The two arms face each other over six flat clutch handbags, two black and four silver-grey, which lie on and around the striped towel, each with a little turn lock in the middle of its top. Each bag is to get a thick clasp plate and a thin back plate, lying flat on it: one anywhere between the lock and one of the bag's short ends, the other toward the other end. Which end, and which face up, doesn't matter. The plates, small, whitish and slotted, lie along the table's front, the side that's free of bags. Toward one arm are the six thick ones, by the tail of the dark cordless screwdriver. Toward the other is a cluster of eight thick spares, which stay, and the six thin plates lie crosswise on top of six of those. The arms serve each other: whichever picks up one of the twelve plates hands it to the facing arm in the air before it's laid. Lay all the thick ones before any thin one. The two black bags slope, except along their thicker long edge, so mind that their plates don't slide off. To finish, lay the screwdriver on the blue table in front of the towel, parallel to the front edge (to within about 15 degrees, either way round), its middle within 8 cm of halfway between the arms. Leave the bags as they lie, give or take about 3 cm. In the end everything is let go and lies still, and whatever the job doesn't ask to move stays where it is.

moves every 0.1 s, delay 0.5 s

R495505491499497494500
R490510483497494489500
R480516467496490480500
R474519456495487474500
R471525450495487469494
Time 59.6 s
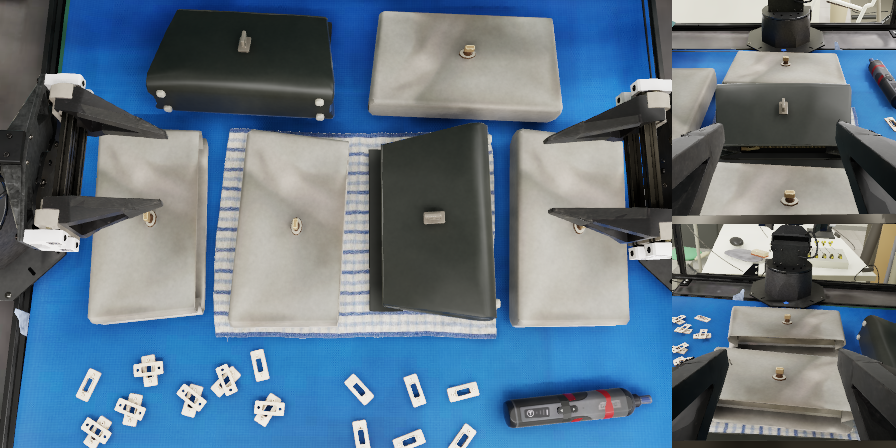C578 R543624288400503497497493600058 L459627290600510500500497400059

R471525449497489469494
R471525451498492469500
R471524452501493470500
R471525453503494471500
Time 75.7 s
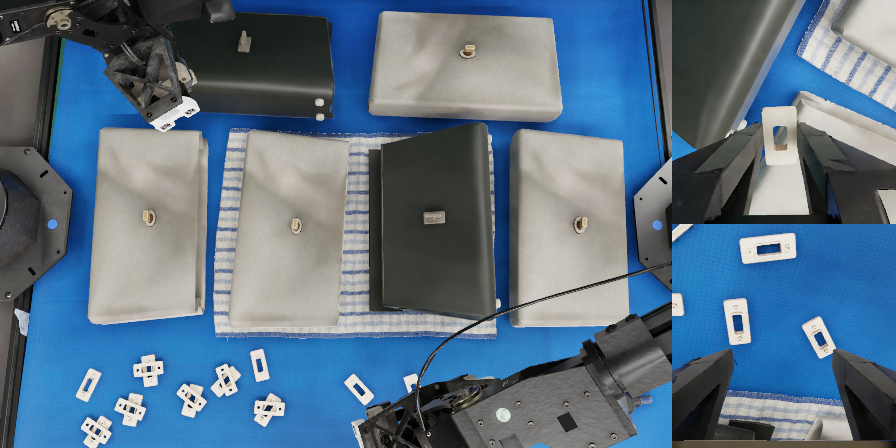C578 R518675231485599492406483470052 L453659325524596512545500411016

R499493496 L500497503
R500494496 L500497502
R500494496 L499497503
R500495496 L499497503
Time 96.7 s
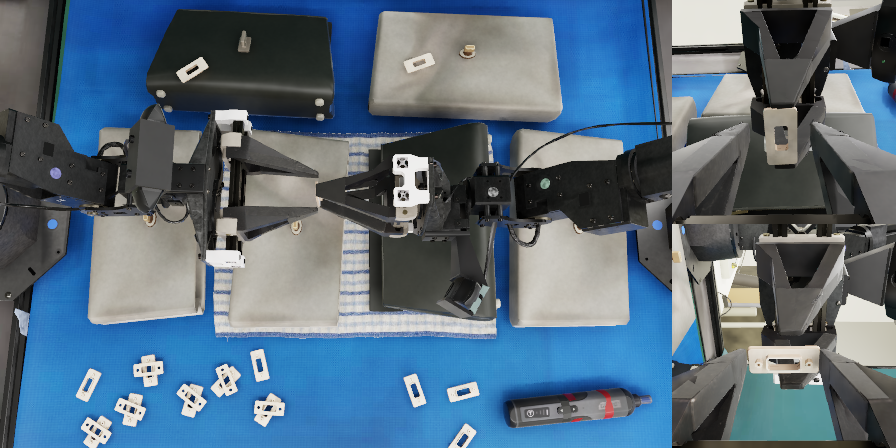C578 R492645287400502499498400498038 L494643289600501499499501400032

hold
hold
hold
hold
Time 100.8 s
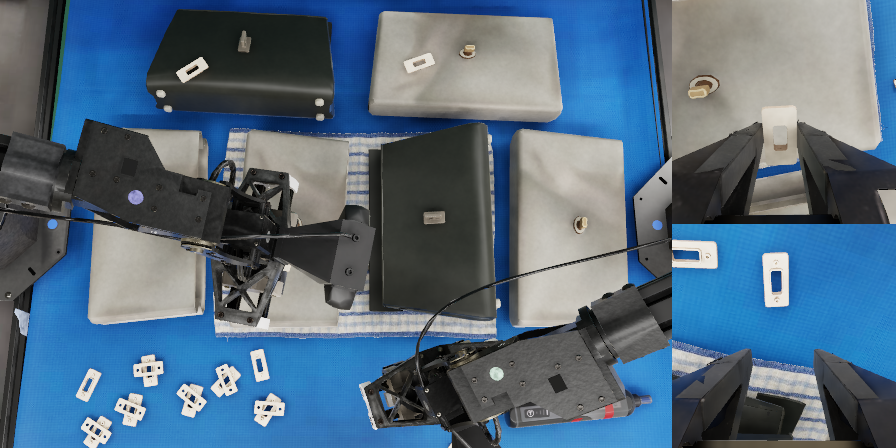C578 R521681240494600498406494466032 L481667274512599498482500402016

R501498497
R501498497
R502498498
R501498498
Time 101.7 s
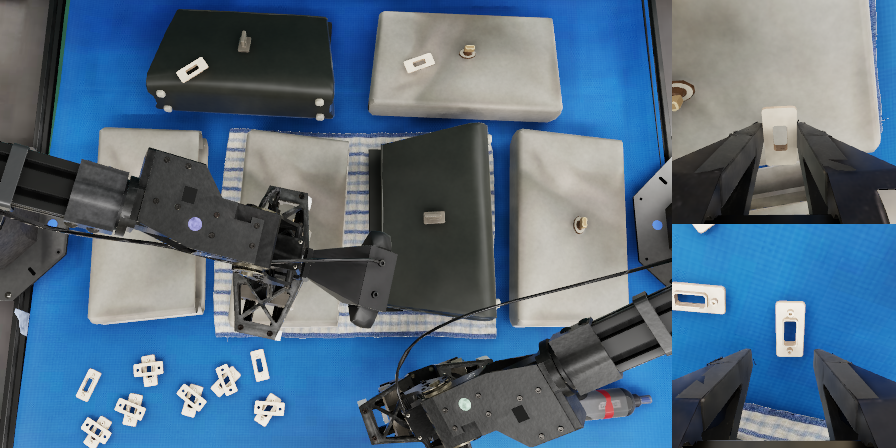C578 R523688237502600502406502465032 L480673272499600500481500402016

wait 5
R499505500 L505506499
R498513500500501500500 L510513496
R498517501 L511515497
R500521501 L508515498
R500519500 L506512500
R500515501 L504509499
R501511501 L503504499
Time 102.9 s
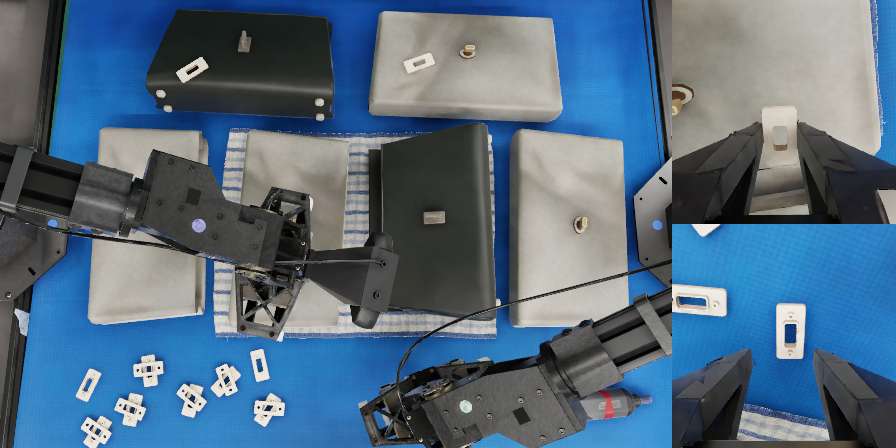C578 R523688237502600502406502465032 L481674272499600501481500402016

R501508502 L502501500
R501506501
R501506501
R501505501
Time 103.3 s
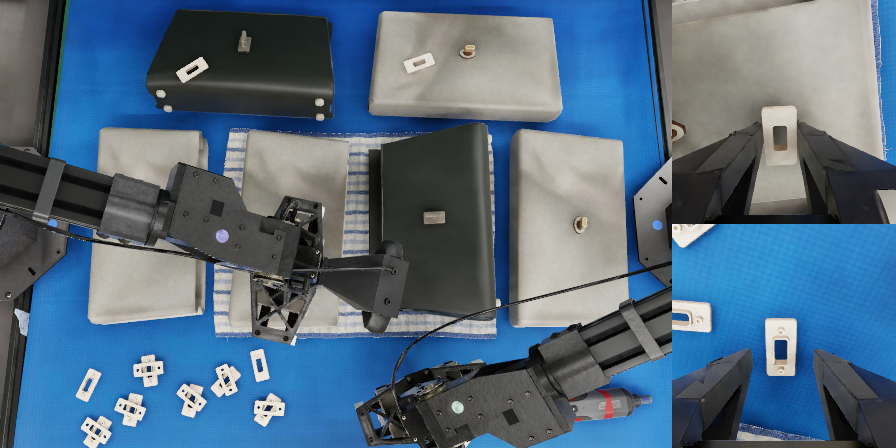C578 R522693236501600501406501465032 L484680271498600501481500402016

R501505502
R501504501
R501503501
hold
hold
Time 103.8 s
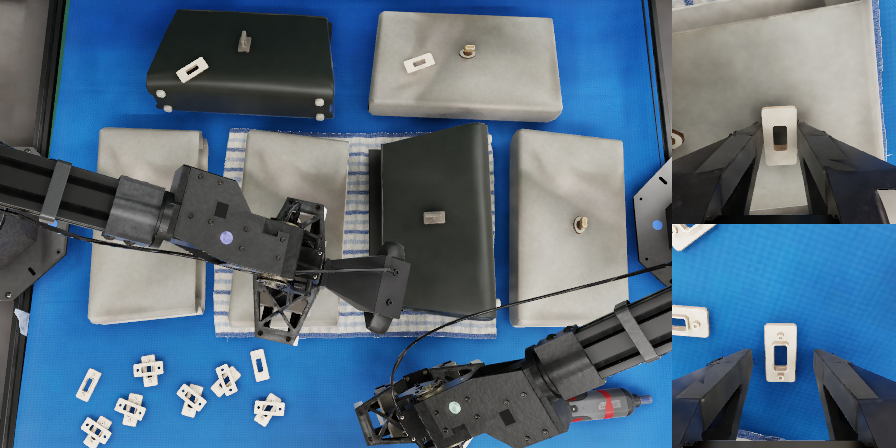C578 R522694236502600501406502465032 L484681271498600501481500402016

hold
hold
hold
hold
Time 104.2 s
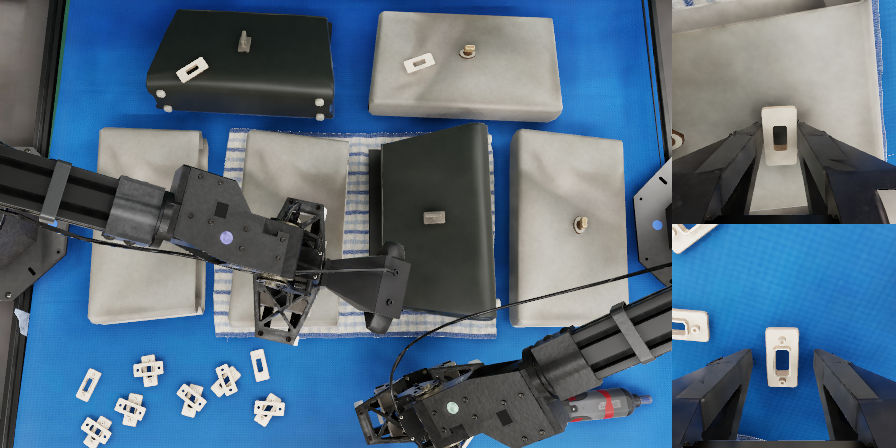C578 R522695236502600502406503466032 L484681271499600501481500402016

hold
R500500500500500500476 L500500499500500500516
R501500500501500500476 L500499500500500500516
R500500501500500500487 L500499500500500500512
R500501501500499500492
R501501501501499500492
R500501501500499500492
hold
R500488501 L500489501499500497500
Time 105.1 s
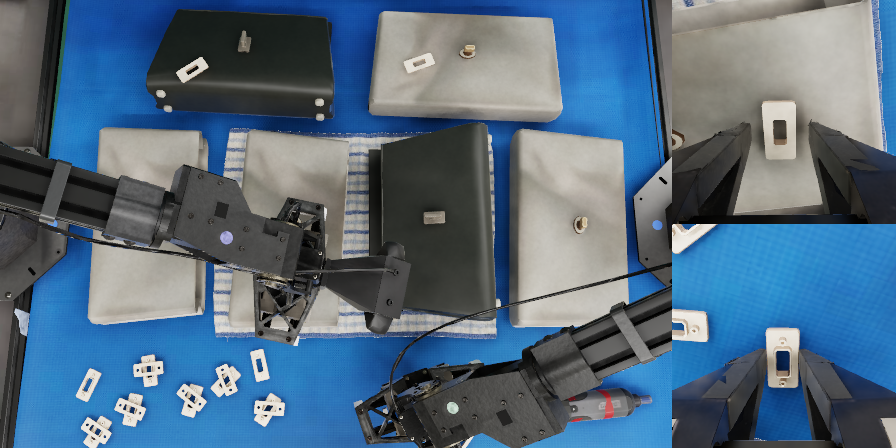C578 R522695236502600502406502466016 L484681271499600501481500402031

R500475501500500501490 L500477502498500493500
R495455508495502510490 L500465506496498481500
R488438514491504519490 L496461511495498473500
R483436523488505527490 L497462514495497468522
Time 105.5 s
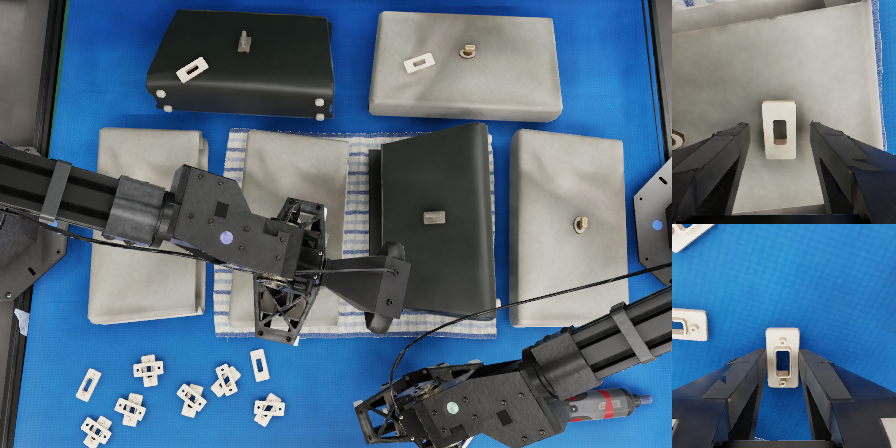C578 R522695236502600502406502466016 L484681271499600501481500402031

R481444532487506530490 L497466515495496467522
R481450534487507532490 L496471514495496468511
R483454532488507533490 L496474514495496468500
R483458531489507533490 L497476514495496468500
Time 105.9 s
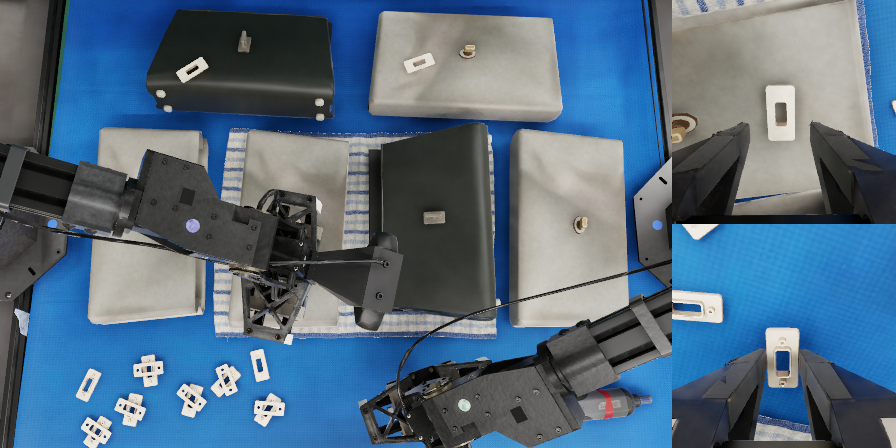C578 R522687237498600500406498466016 L485672271514599498481500402031

R483460531490507533490 L498478514496497468500
R483461532492507533490 L498480514496497469500
R484462532493507533490 L498481514496496470500
R485464531493507533490 L498483514496496472500
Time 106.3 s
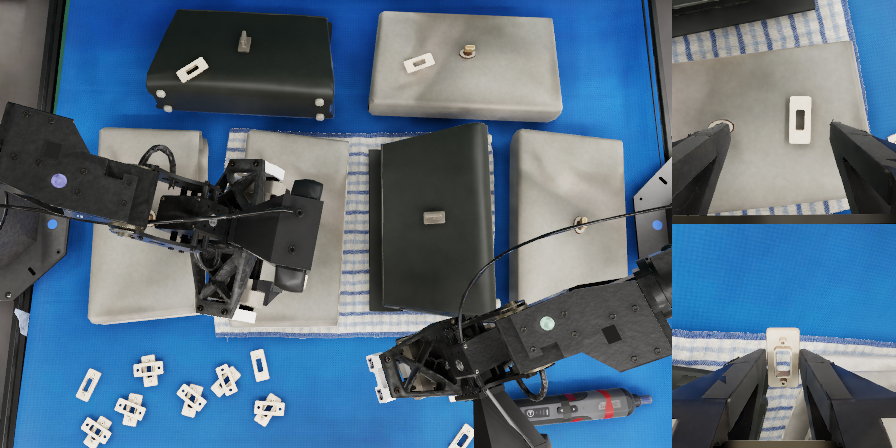C578 R516670247464592486411461475016 L485658275553585492485501401053

R485465530494507532490 L497485513497497473500
R485465530495508531490 L498485511499498474500
R485466530495508531490 L498486510499498475500
R486468531496508530490 L498488510499497476500
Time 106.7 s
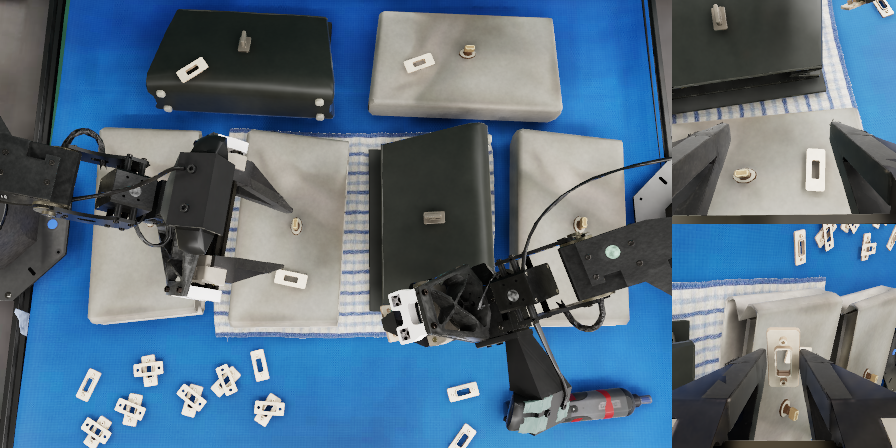C578 R511657257430569480432428487016 L486647278582556490488501401053

R485470531497508530490 L499491512499497477500
R486473530498507529490 L499493512499497478500
R486474530499507529490 L499493511499497478500
R485473530500508530490 L500493511499497478500
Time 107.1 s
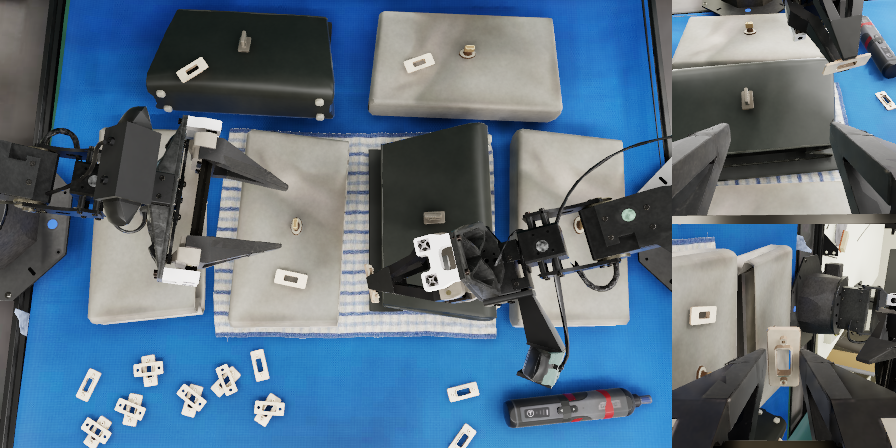C578 R506648265411541481459409495016 L486639281596527492491500400053

R483471531500508530490 L501492511499496478500
R482471526500507527490 L503495510500496482500
R482472523500506523490 L506494508500497484500
R488482514500504514490 L506498507500498491500
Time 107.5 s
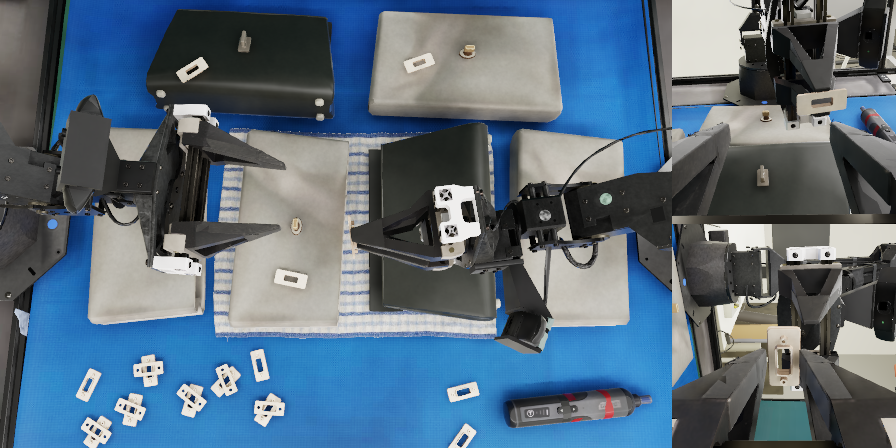C578 R500634275401501489499400501016 L486629285599491494494500400053

R494490508500502507490 L504503506500499497500
R497494504499501503490 L503507503
R498496503 L502508502
R498496503 L502508502
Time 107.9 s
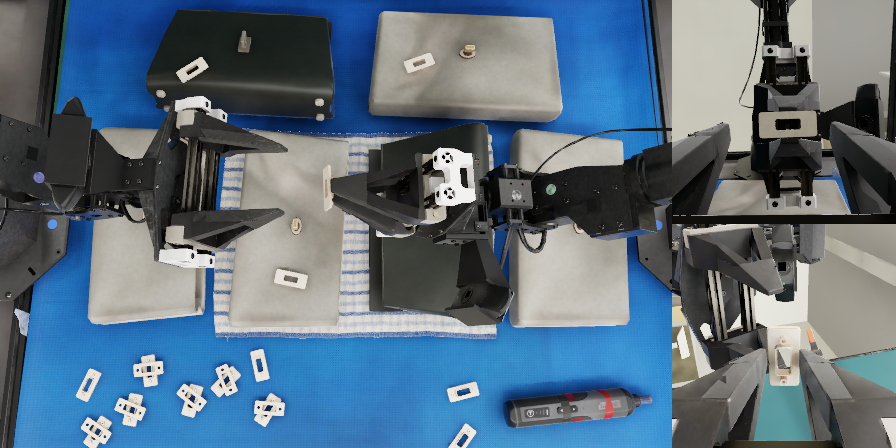C578 R495627283404472496528404500016 L486624287594466497497500400053

R498497503 L501508502
R498497502 L501506502
R499498502 L500504502
R500499502 L500503500
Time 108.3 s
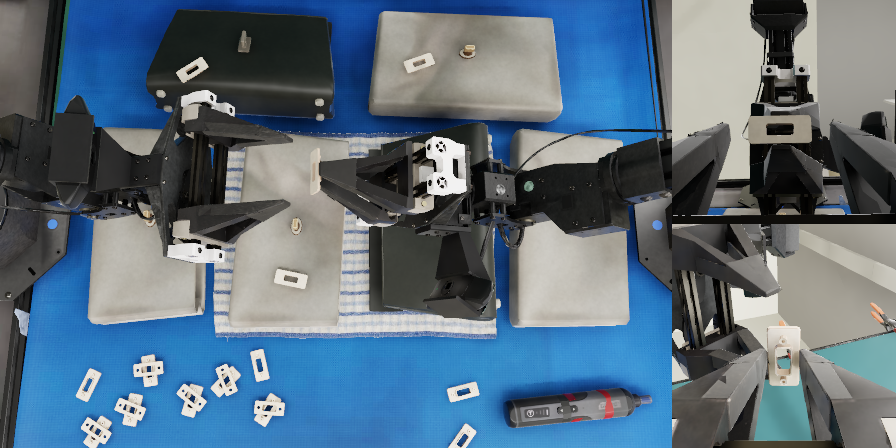C578 R492624286408462499538408499016 L487621288591458498498500400053

L500502501
L499502500
hold
hold
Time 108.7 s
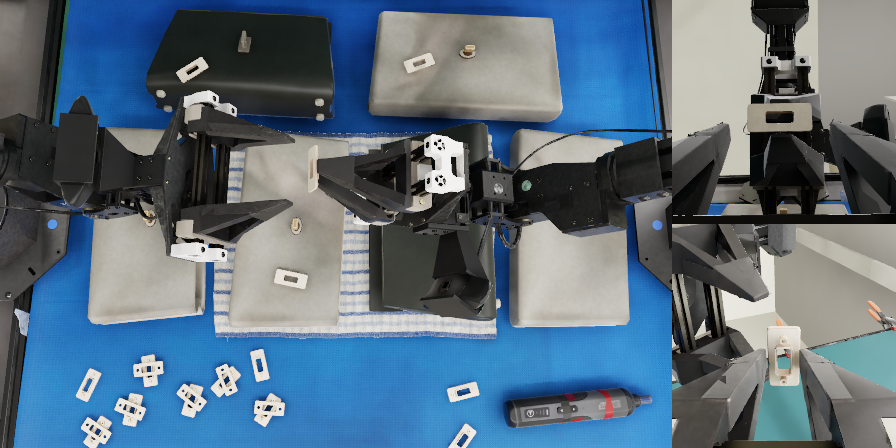C578 R492623287408461499539408499016 L488622288591459498498500400053

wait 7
L505497500
L509494502500499499500
L513492502
L514492501
L513494500
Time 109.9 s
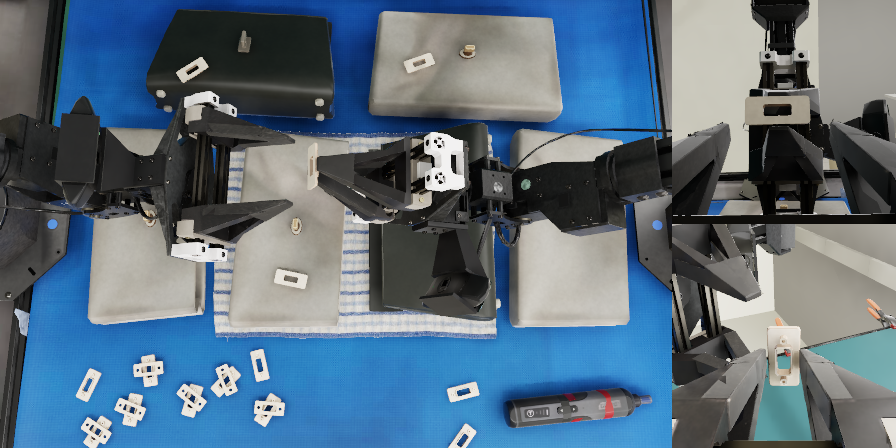C578 R492623287408460500540408499016 L488623289591459498498500400053

L511495500
L507496500
L505497500
L504498500
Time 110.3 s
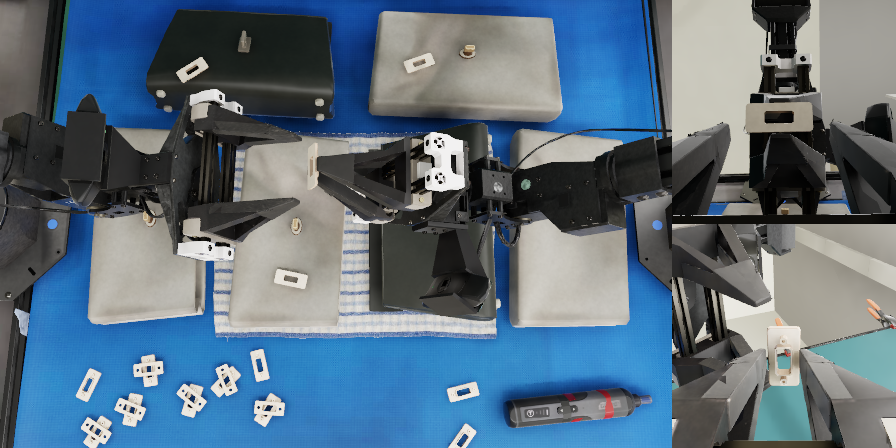C578 R492623287408460500540408499016 L490622289591459498498500400053

L504497500
L504497500
L503496500
L502498500
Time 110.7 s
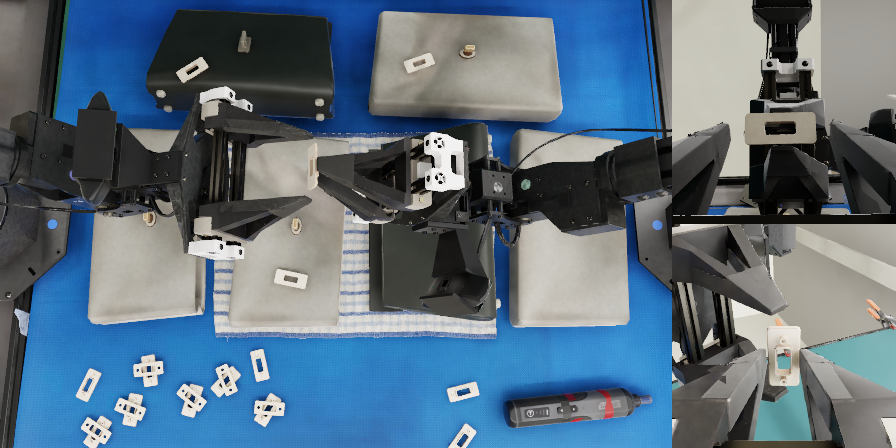C578 R492623287408460499540408499016 L492621289591459499499500400053

L502499500
hold
hold
hold
hold
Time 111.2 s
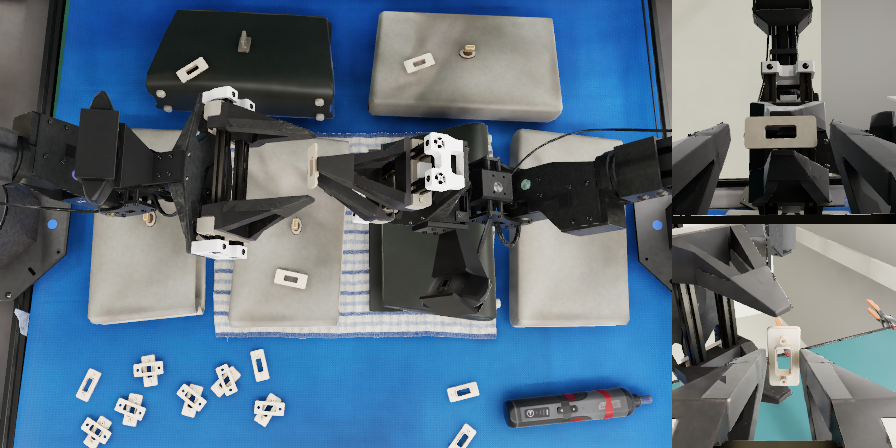C578 R492623287408460499540408499016 L493621289591459499499500400053

L500500500500500500474
L500500500500500501474
L500500499500500500486
L500499499500500500490
L500500499500500500490
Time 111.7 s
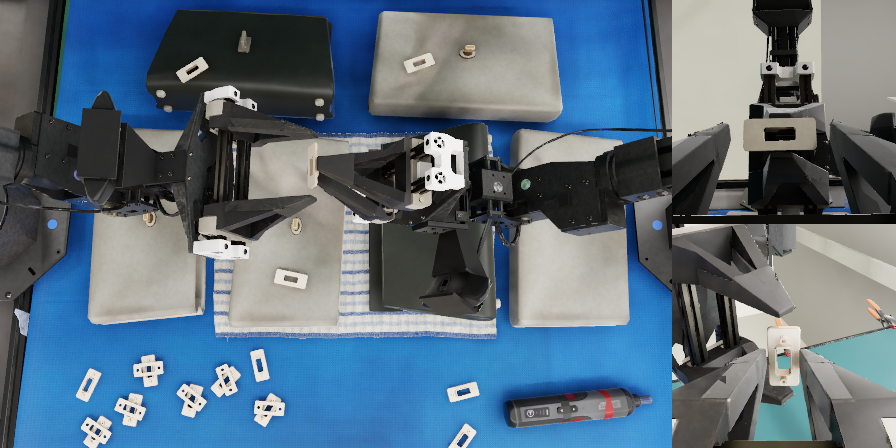C578 R492623287408460500540408499016 L493621289591459499499500400053

L500499500500500500490
R500500499501500500516
R500499499500499501516
R500500499500499500512
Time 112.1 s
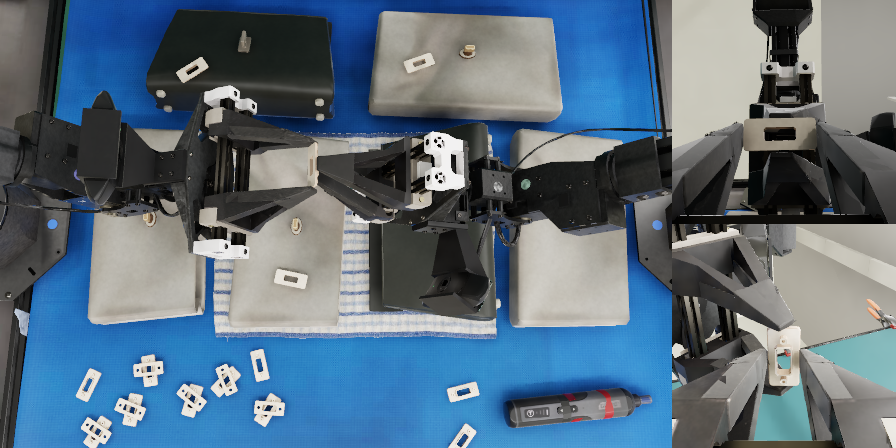C578 R492623287408460500540408499016 L493621289591459499499500400038

L499497500
hold
hold
L499498499
R508506495501499495500 L502505502501499503490
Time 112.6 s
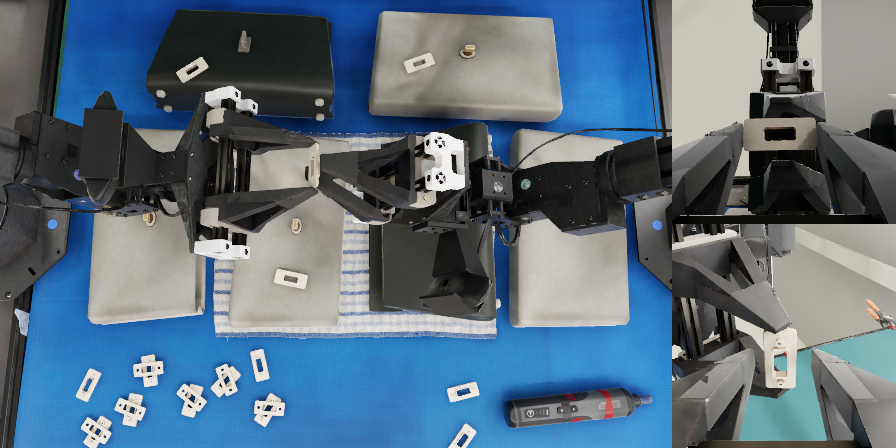C578 R492622287408460499540408499030 L493621289591460499499500400038

R517512488501498491500 L505513505501499507490
R526519478503495481500 L519520510500498513490
R530522466504492475500 L531526516500496517490
R529523460505491472521 L540528517499496520490
R528525460506490471521 L543529517499496520490
R526526463507490472512 L544527515499497520490
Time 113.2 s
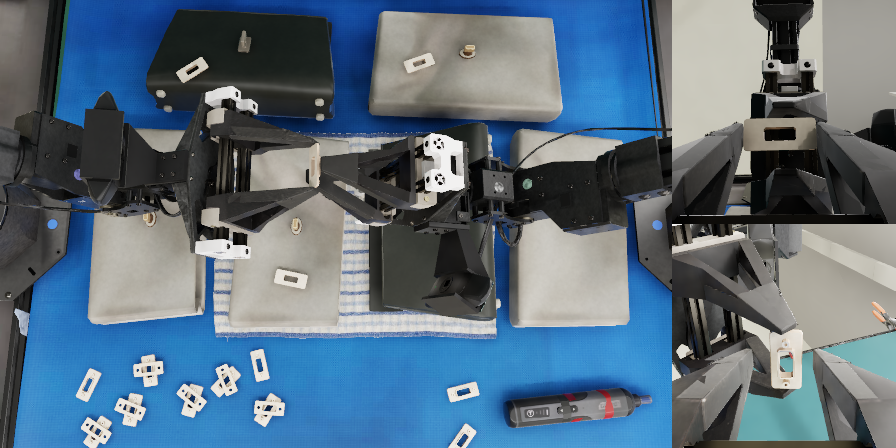C578 R493624287407464499536407499031 L494622289592461499499501400038

R525527464508490472500 L544527515499497519490
R525527464509489472500 L543526515498497519490
R524526463509489472500 L543526515498497519490
R522523463510488473500 L543524514498498518490
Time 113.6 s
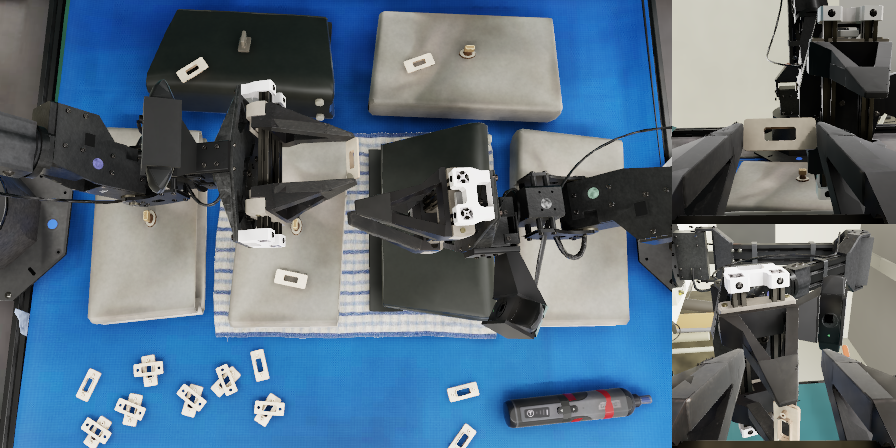C578 R501632277401492490508400497045 L504630294598480503503501400038

R522523461510487473500 L542524513498498518490
R522522461510486473500 L542523513498498517490
R523525460511485471500 L542522512498498517490
R523529459512484470500 L541522512498498516490
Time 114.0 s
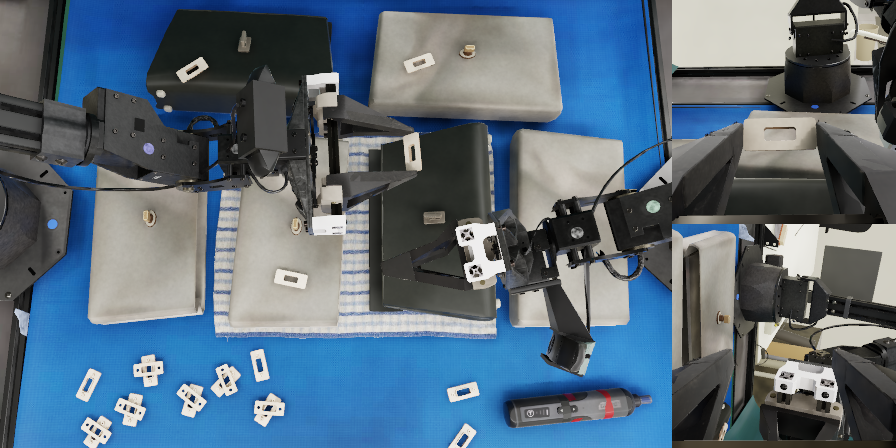C578 R510642266406529480474404486052 L519639299600503506506501400038

R523531459512483469500 L540521511498498516490
R524533459512482469500 L540521510498499516490
R524534459512481469500 L539521509499499515490
R525537458512481468500 L537521508498499514490
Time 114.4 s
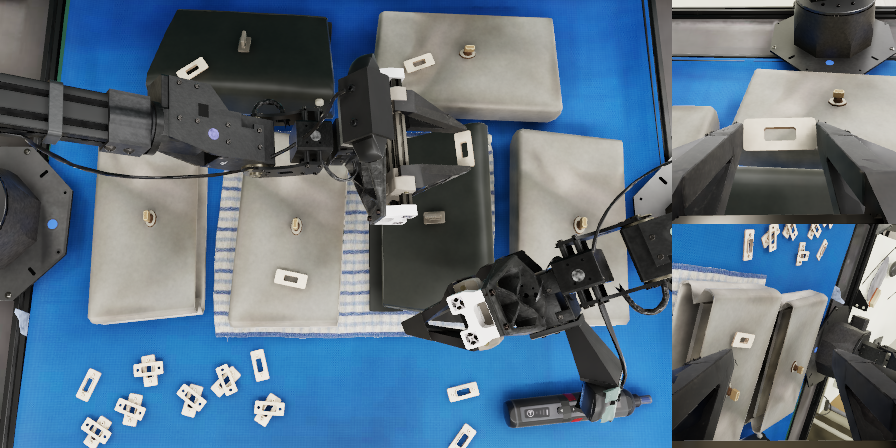C578 R518650254425561474447421469052 L534648303597525508508501400038

R525538458511481468500 L537519506498500514490
R524543460511482470500 L536520503498500513490
R524546462511483471500 L535520501498500512490
R519544472509487479500 L526519495499501509490
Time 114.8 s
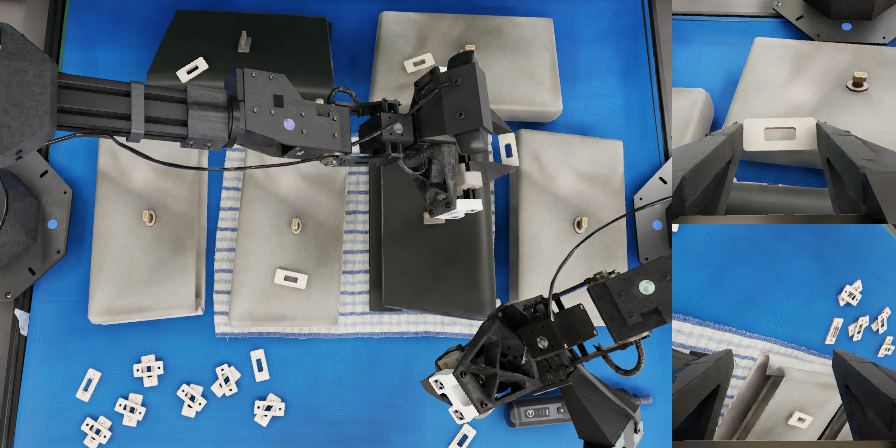C578 R526661242458587474431451448052 L548657305589544509509501400038

R515540481506491487500 L518515489499502506490
R507523489503495494500 L509505490
R504509493501496498500 L505496492
R504501496500497499500 L503491496
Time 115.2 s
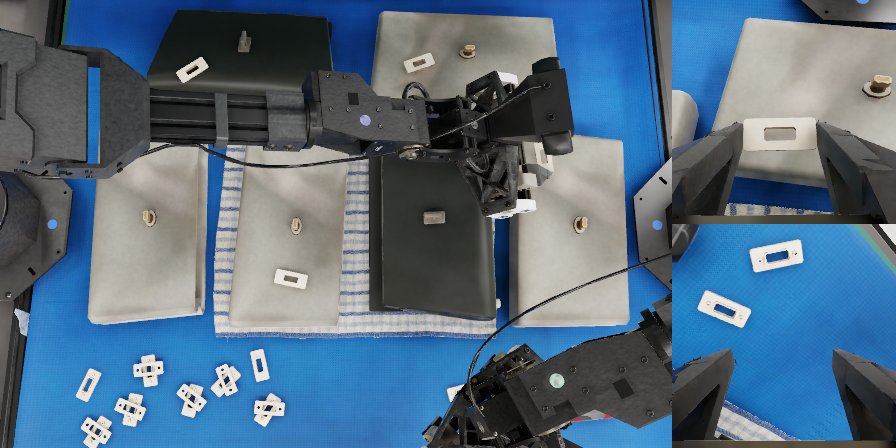C578 R533675229498598483430486430052 L561667307580560508509501400038

R504499496 L503490497
R504499496500497499500 L502489498
R504500496500497499500 L502490498
R504499497 L501490499
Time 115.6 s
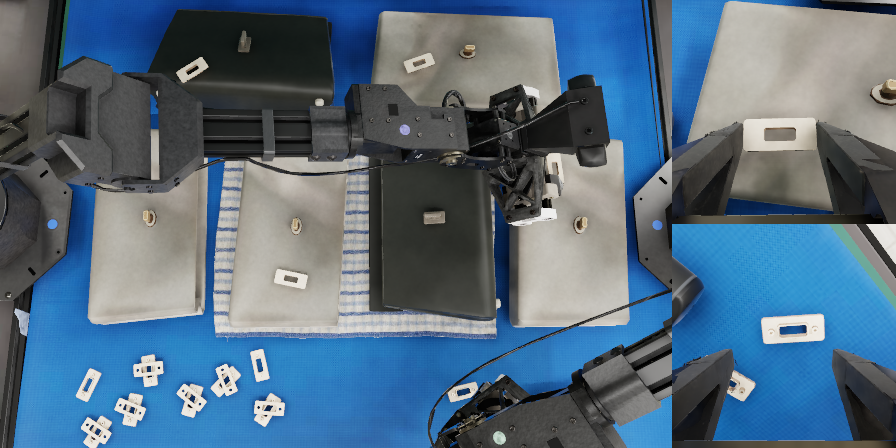C578 R537687224514599491435502424052 L566675306574567506508501400038

R502499498 L501491499
L501492498
L501493499
L501492499
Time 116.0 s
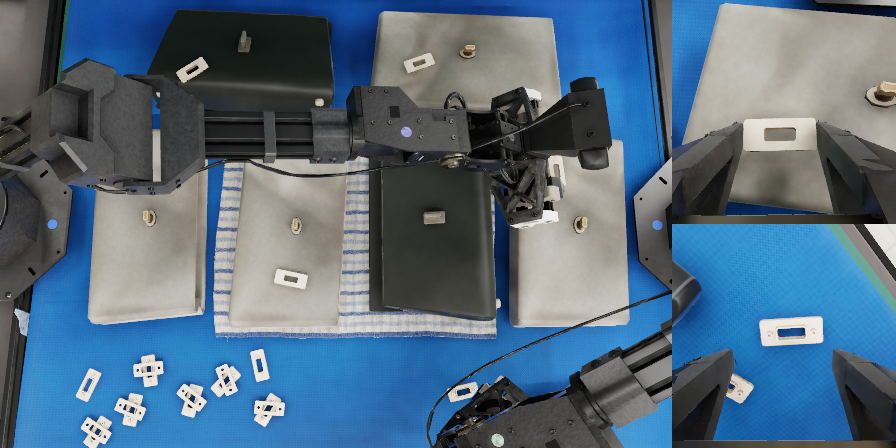C578 R537688224514599491435503424052 L566675305574567506508501400038

L500495500
L500495500
L500495500
L500496500
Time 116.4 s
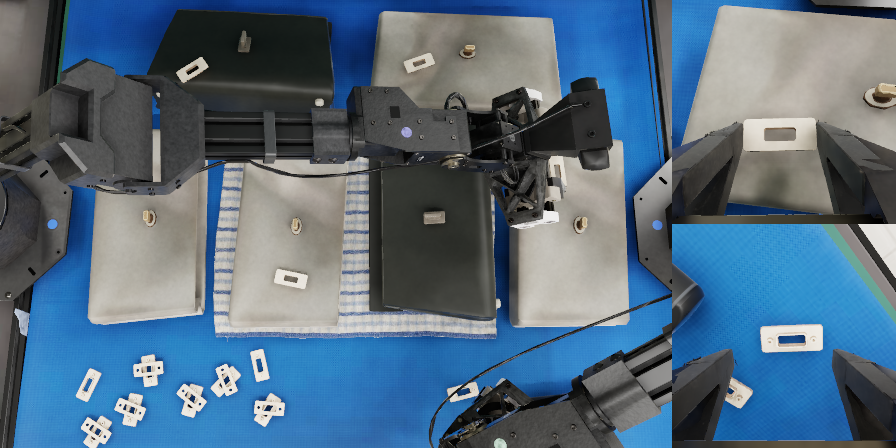C578 R538688223515598491437503423052 L567675305574567506507501400038

L500498501
hold
hold
hold
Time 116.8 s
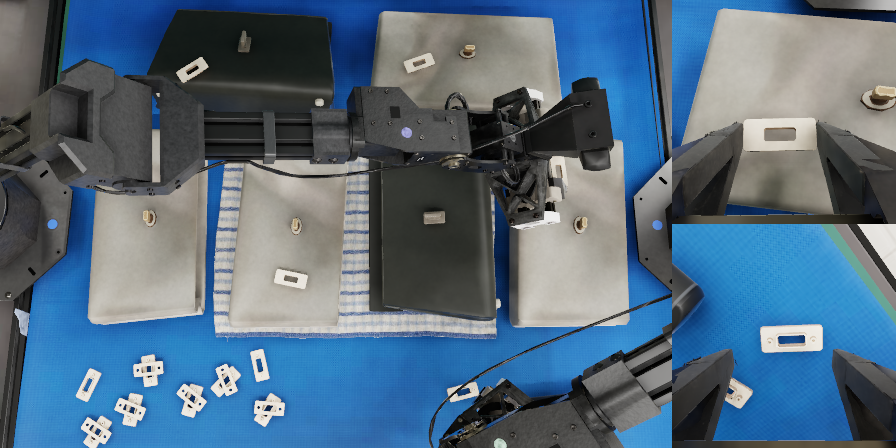C578 R538688223515598491437503423052 L567674305575566506507501400038

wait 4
R499506500500498500500 L503506504
R499512499500495500500 L506513508500498500490
R499517499500496500500 L506519508
R498517499 L503530506
R499514499 L502531502
R499511499 L502527500500500502490
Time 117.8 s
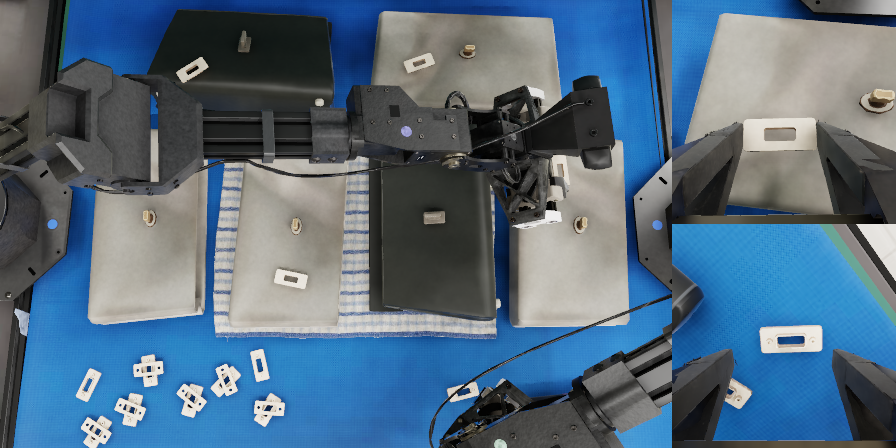C578 R538688223515598491437503422052 L567673305575566506507500400038

R500508500 L501523500
R500504500 L500520500
R500502501 L500518500
R500502501 L499519501
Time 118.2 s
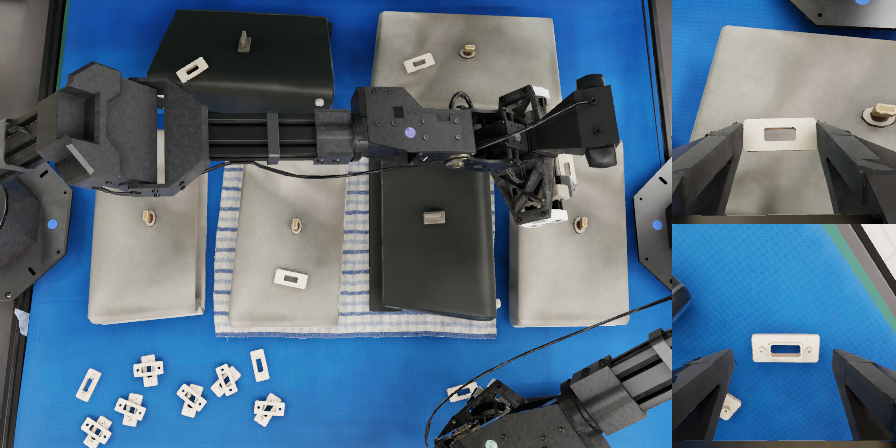C578 R537691222515598492440502420052 L569673305576564506508500400038

R501502500 L499519501
R500502501 L499518500
L499515501
L500508501
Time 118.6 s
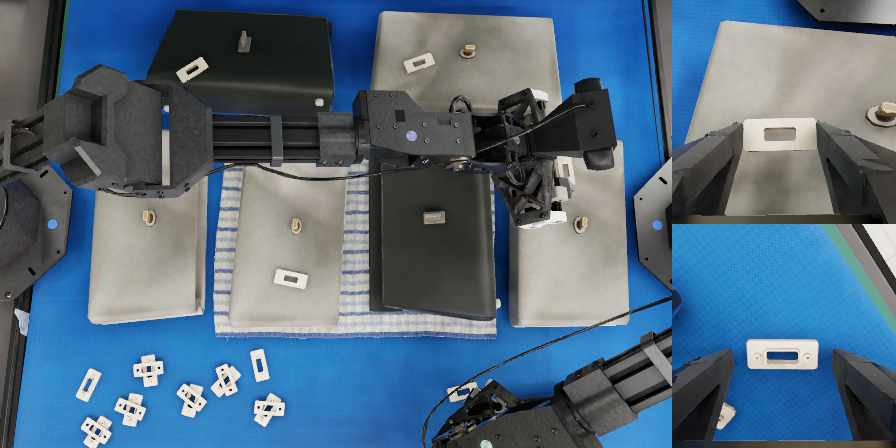C578 R537694222515598492440502420052 L569675305577564507508500400038

L500504500
hold
hold
hold
R500500500500500500474 L500501500500501500516
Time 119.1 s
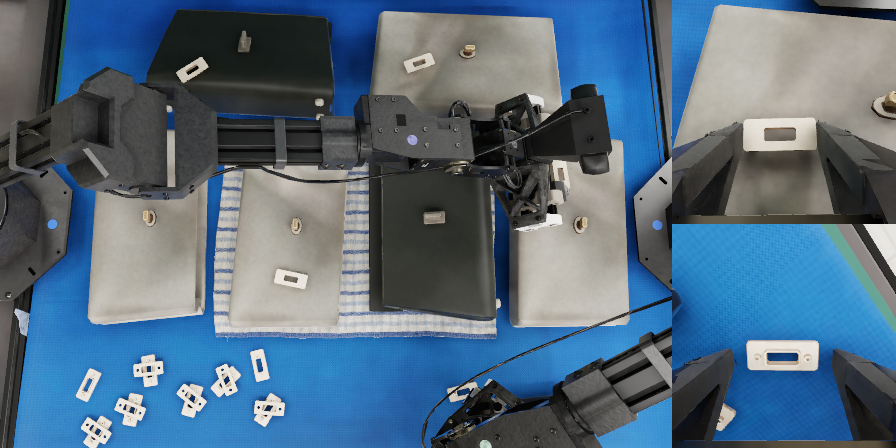C578 R537694222515598492441503420052 L569679305575565507508500400038

R501501500500500500474 L500500500500501500516
R500500501500501500485 L500500500500500500511
R501500500500501500489
R501500500500500500489
R501500500500500500489
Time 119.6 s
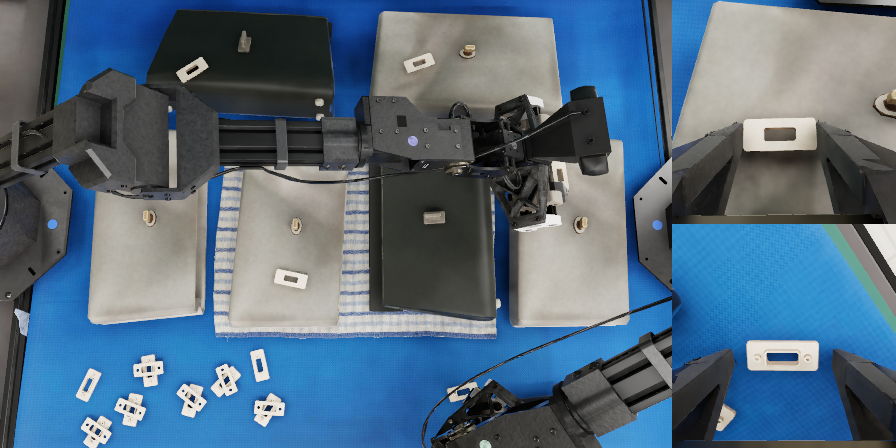C578 R537694222515598492441503420047 L569680305575565506508500400040

hold
R500487501 L495491500500500499500
R500473502499501501490 L491481501500500497500
R492455513494506509490 L477469499501500493500
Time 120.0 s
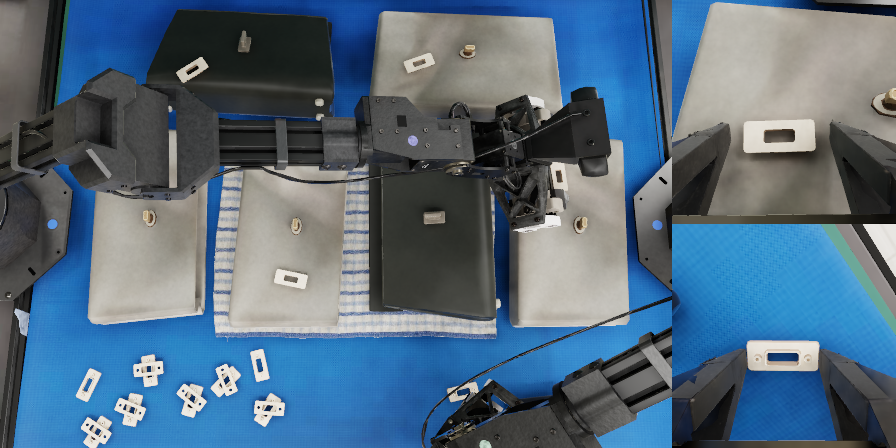C578 R537694222515598492440502420038 L569680305575565506507501400053

R483440522489510517490 L467457500501500489500
R476443535488516525490 L459454500501500486479
R473451543489519529490 L454460499501500486479
R473459546489520531490 L451466499501499486489
R473463546489521531490 L450469499501498485500
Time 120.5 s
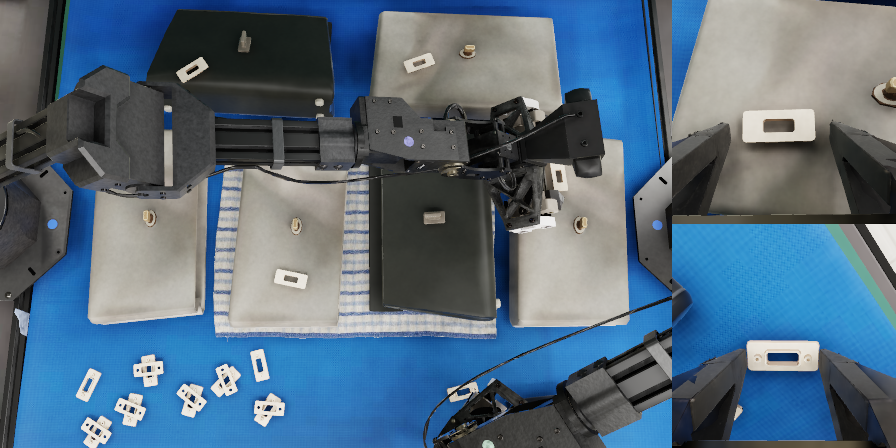C578 R538691223515598491440502420038 L567680305576565506508500400053

R473465546489521531490 L448472497501500485500
R474467547489521531490 L447474495502502485500
R474468546489520531490 L446476495503502485500
R474469546489519531490 L446478496502501485500
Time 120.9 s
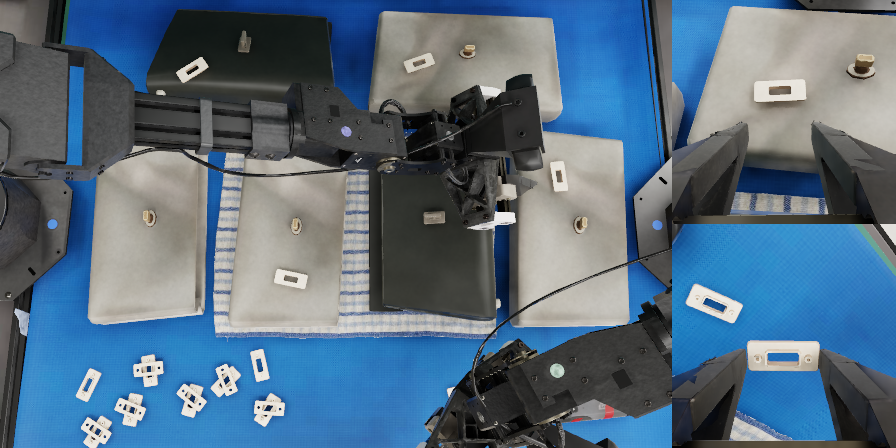C578 R530673233484596478431473433038 L554667304585553506507501400033

R474470545489517530490 L445479496502500485500
R474470545489515530490 L444482496502500486500
R475472543489513530490 L443483495502500486500
R476472543489511530490 L443486492502501486500
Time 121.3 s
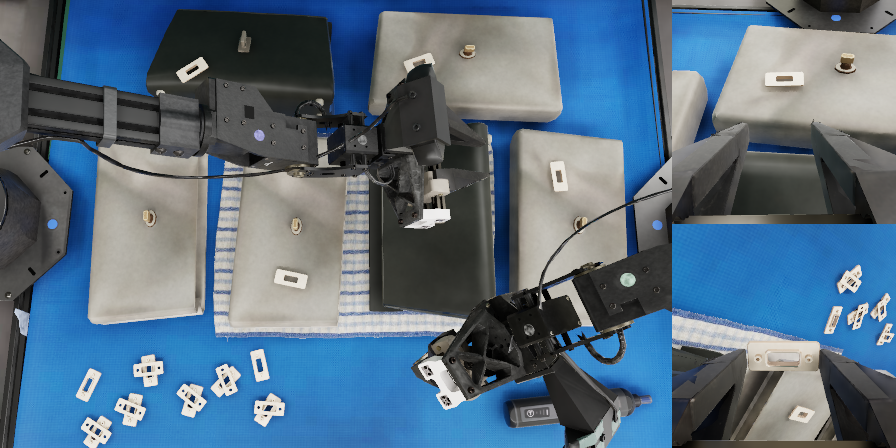C578 R521661248444579474434439456038 L537656303593535507508500400032

R476474542490508529490 L443486490501501485500
R476478542491506528490 L443488489501502486500
R475479542492503528490 L444488484501503486500
R474478541493500529490 L444488481501504486500
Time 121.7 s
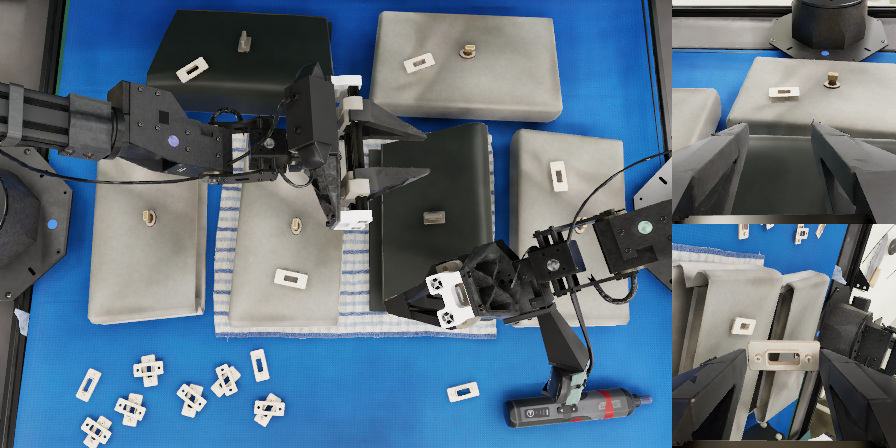C578 R511651262416549479455414477038 L520647301598516507507500400032

R474480534495499525490 L458494477501506489500
R475479527497499521490 L472499475501507493500
R484487515498499512490 L485506484501504498500
R492493508498499506490 L492509492
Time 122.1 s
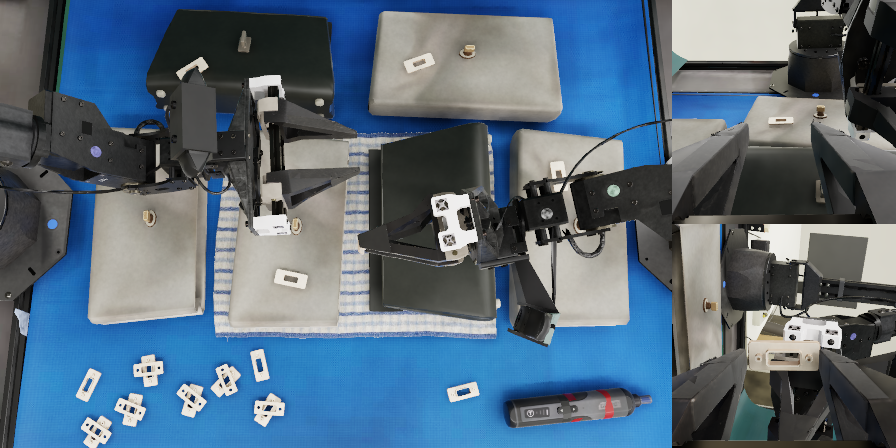C578 R502641276402513483488401492038 L501638298600495506506500400032

R496496505498500503490 L495511498501500503500
R497498504 L496512500501500504500
R497498504 L496512499501500504500
R498498504 L497513500501500504500
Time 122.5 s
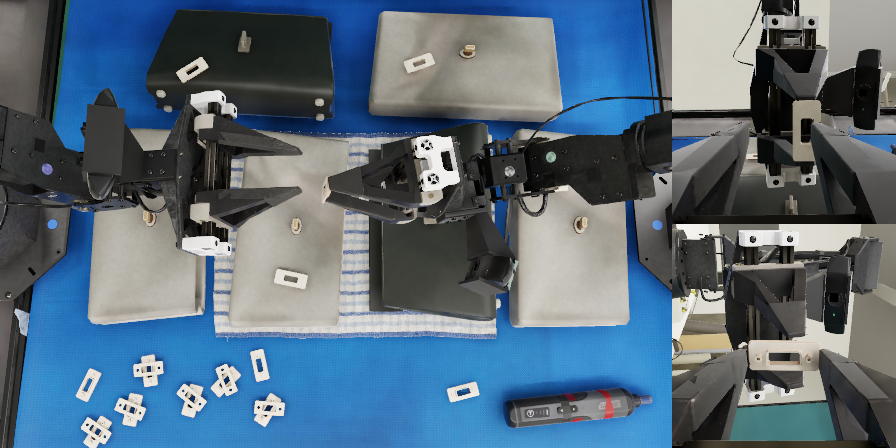C578 R494635286403486482515401497038 L489631290598479500500500400032

R498499504 L498510500
R499499503 L499509499
L499507499
L500504500
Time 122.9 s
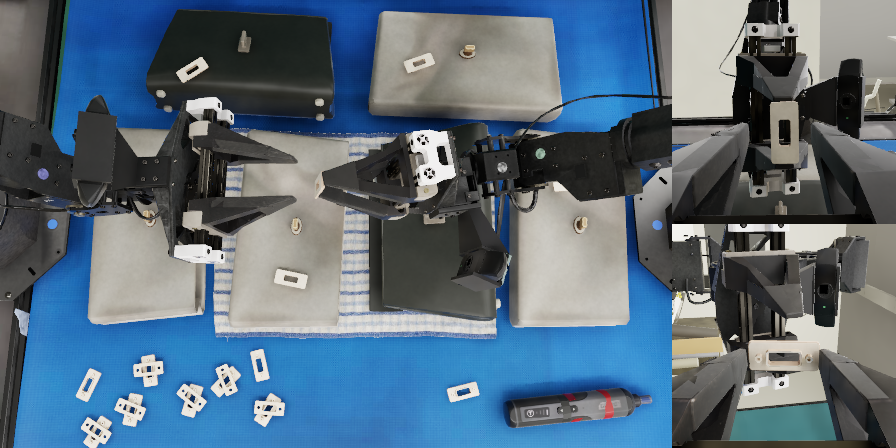C578 R493634286403483482518402498038 L488631289597478498498500400032

L500502500
hold
hold
hold
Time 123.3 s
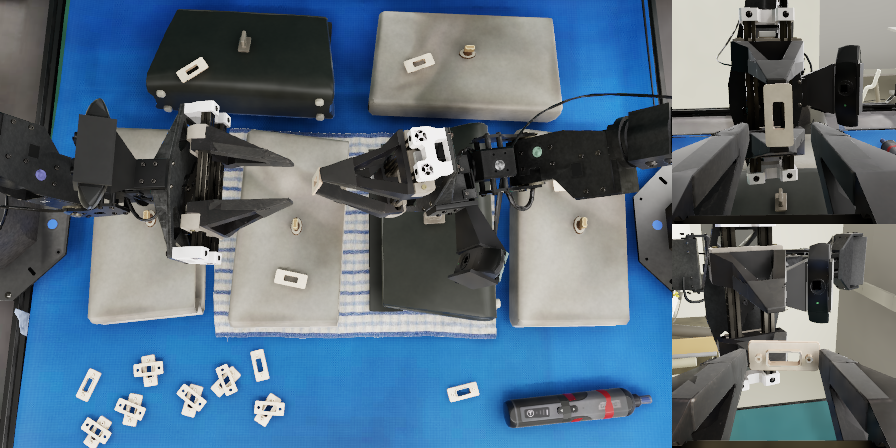C578 R492634287403482482519402499038 L487633289598480498498500400032

L507498502500499500500
L513494504500499499500
L517491503
L517490503
L512494501
L509495500
